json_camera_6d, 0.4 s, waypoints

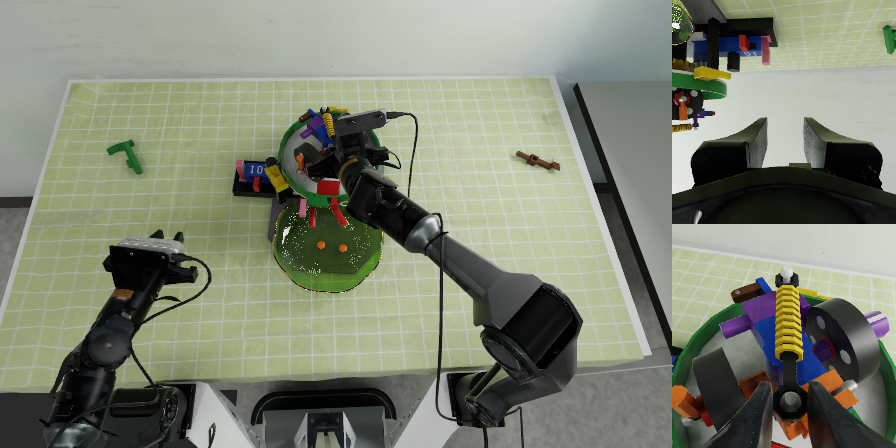R 4 -142 755, -21 -47 86, 97 -23 11, 18. L -289 26 691, 10 -65 75, -99 -13 3, 28. Camera 868, 3 -41 -91
{"right": {"position": [0.004, -0.142, 0.755], "rotation": [-0.149, -0.854, -0.499, 0.967, -0.231, 0.107], "gripper": 0.018}, "left": {"position": [-0.289, 0.026, 0.691], "rotation": [-0.079, 0.751, 0.655, -0.992, -0.127, 0.026], "gripper": 0.028}}

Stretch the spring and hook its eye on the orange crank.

{"right": {"position": [0.006, -0.143, 0.749], "rotation": [-0.145, -0.856, -0.497, 0.968, -0.227, 0.108], "gripper": 0.000}, "left": {"position": [-0.288, 0.026, 0.691], "rotation": [-0.078, 0.751, 0.655, -0.992, -0.127, 0.027], "gripper": 0.029}}
